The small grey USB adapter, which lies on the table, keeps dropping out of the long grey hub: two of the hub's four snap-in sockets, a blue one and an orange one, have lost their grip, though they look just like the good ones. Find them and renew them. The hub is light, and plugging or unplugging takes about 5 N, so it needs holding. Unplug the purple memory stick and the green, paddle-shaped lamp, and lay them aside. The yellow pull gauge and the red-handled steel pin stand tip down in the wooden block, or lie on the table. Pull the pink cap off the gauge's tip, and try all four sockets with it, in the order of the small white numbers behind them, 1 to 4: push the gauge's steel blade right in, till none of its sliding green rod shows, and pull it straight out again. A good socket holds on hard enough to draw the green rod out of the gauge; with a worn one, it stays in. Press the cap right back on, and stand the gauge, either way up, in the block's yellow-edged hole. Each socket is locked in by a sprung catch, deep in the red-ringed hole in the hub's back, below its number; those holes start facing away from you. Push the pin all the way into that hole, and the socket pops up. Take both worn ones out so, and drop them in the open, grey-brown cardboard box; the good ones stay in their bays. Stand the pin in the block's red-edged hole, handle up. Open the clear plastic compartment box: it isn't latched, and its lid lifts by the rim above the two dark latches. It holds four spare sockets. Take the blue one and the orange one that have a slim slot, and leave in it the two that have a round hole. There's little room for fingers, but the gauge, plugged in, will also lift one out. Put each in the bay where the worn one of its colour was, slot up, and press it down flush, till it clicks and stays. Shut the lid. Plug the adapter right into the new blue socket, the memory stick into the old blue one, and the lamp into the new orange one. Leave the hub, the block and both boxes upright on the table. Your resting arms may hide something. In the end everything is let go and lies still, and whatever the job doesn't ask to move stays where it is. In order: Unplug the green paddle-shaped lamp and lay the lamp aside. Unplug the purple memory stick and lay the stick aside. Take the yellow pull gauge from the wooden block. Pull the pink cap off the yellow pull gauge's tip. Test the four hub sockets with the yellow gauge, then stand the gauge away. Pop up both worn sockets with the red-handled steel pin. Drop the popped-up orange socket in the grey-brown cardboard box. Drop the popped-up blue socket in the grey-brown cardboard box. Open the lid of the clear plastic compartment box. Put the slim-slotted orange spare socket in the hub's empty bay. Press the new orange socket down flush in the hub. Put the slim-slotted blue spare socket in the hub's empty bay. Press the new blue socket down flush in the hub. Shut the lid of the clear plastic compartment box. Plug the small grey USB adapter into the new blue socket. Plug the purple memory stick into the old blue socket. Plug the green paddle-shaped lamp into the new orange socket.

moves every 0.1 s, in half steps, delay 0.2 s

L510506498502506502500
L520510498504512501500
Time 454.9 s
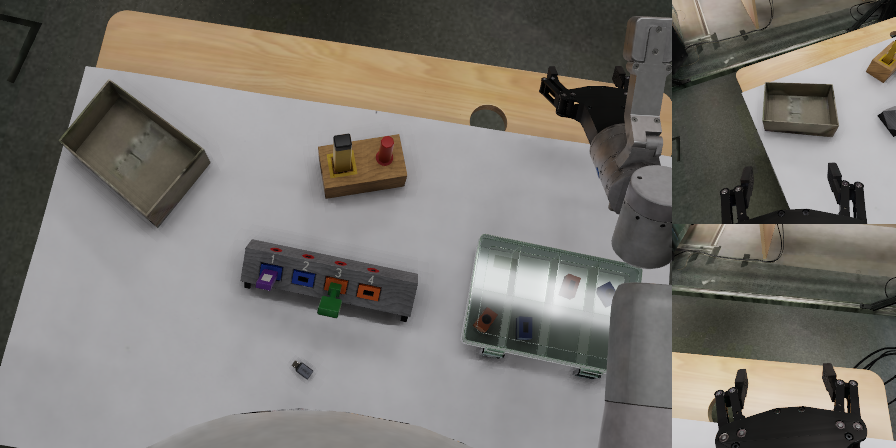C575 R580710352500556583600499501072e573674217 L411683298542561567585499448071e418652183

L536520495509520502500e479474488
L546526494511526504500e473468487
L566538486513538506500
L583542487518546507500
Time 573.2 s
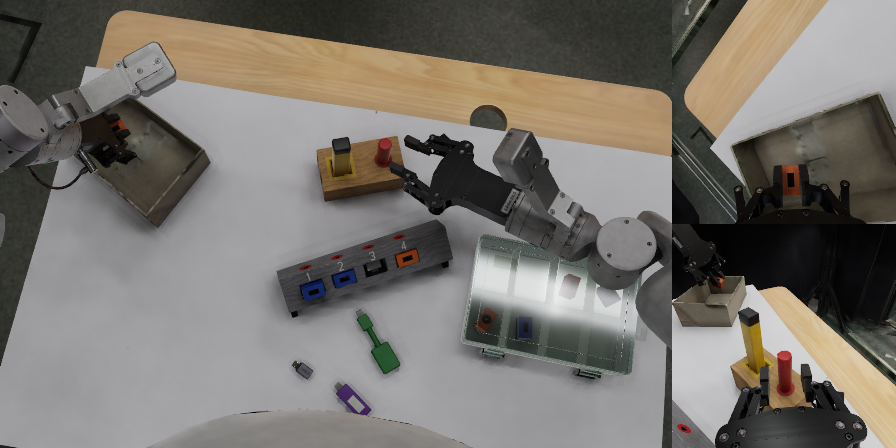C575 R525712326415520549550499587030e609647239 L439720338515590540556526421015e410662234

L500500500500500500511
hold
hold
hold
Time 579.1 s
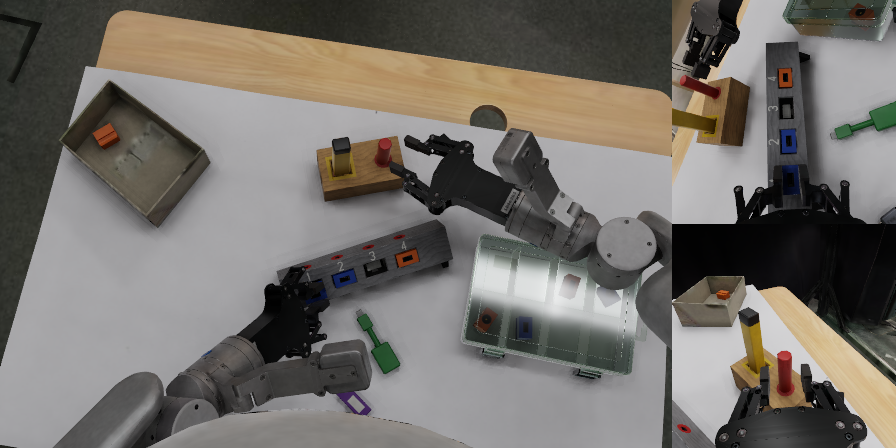C575 R525712326415520549550499587030e609647239 L502719286550565557528550418015e419657189

L484476513
L469468530496498501490
L459464540494496501490
L445462557494490501490
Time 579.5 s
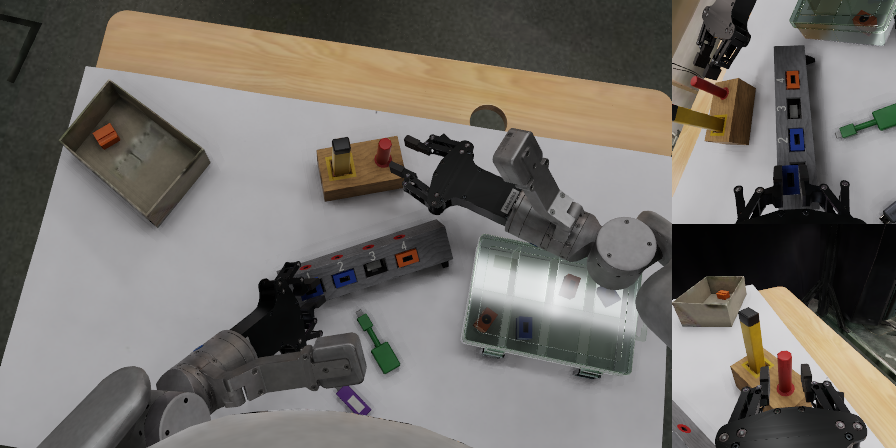C575 R525712326415520549550499587030e609647239 L500715287551566555528548417015e417656190

L436468563492486503490
L421476576491482506490
L409482582491478506490
L402492587490476510490
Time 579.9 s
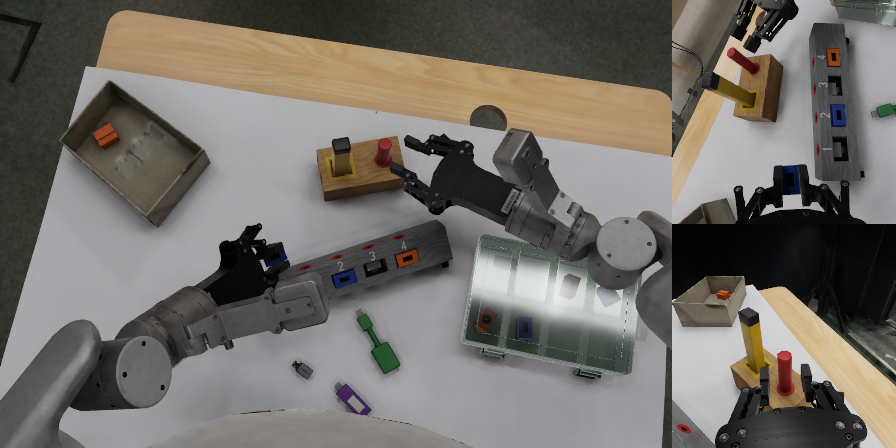C575 R525712326415520549550499587030e609647239 L489709297546571554534542416015e415658195

L400502586486474511490
L402506587484476511490
L406510583482476513490
L416510575484480513490
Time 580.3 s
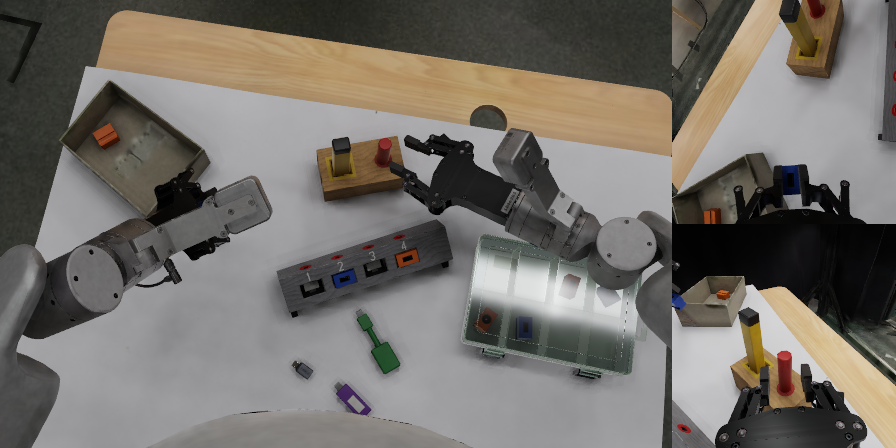C575 R525712326415520549550499587030e609647239 L470709313532579552546536419015e414662207

L427510566486484511490
L442510549485488509490
L453508541487490508490
L467506529491494506490e496496542
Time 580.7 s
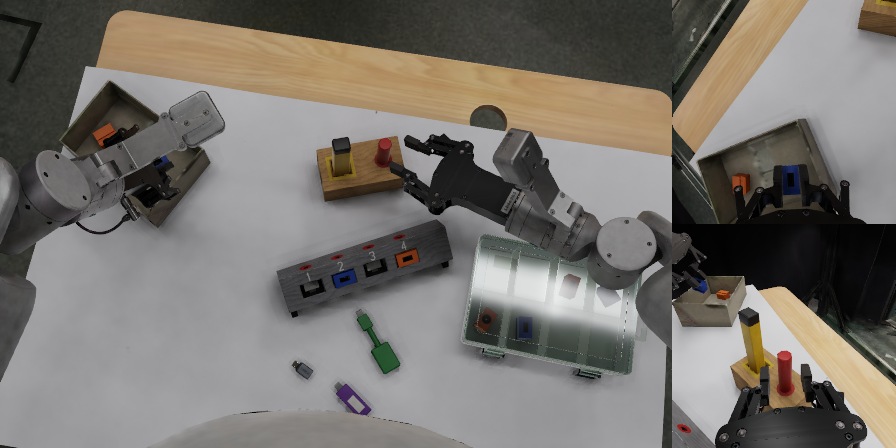C575 R525712326415520549550499587030e609647239 L454712326519587545554529421015e411663223

L475504519492496503490
L487502508
L495500505
hold
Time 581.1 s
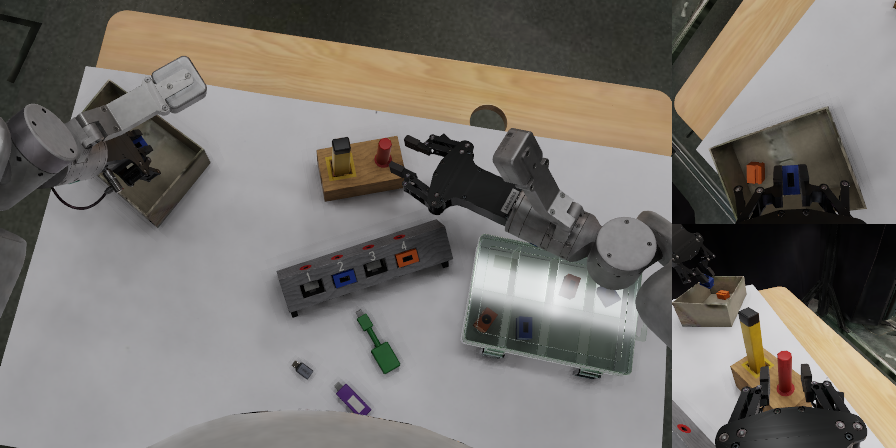C575 R525712326415520549550499587030e609647239 L448714330514591540557525422015e410663231

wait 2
R506500491498506498500 L498510500
R514500479497510496500 L498520500
R531504460494516491500 L500532500
R541504450490522490500 L500538498
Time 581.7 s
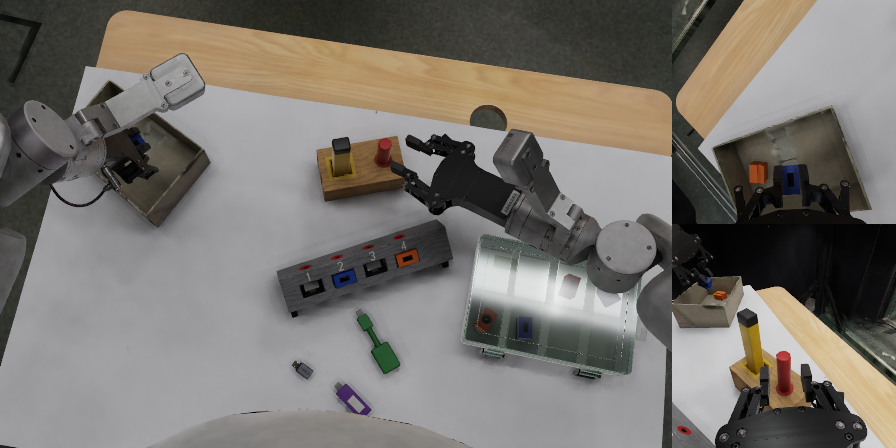C575 R526712325417520552553499585030e611646237 L447715331513591540557526422015e410663232

R556504431488528490500 L500532498
R566504417488534488500 L502524498
R577508402484540489500 L502512498500500500514
R578506394484544493500 L502506498500500500513
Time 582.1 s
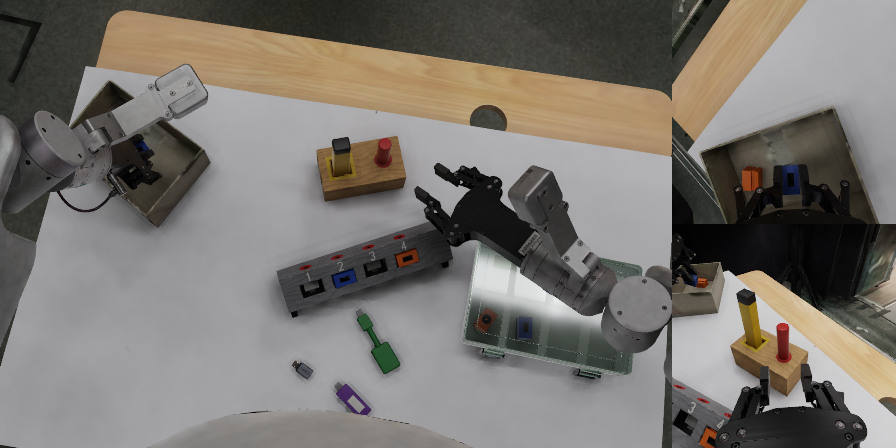C575 R535712316429529564567500574030e620639226 L447721331513591540557526422015e412664230

R579508390485544495500 L502502500500502500511
R577508388485544497500
R579510390486544499491
R577514390486544501491
